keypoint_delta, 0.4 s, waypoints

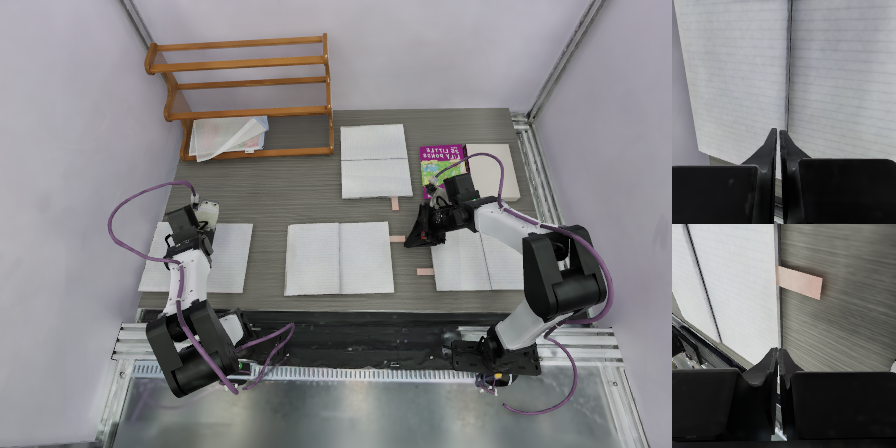R 154 889 419, -64 74 19, 76 65 0, 0. L -413 881 394, -35 79 51, 91 41 0, 0. Camera 949, -4 88 47, 100 5 0

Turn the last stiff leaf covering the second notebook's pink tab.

R495519504487484505484486506 L500500500500501499500501499
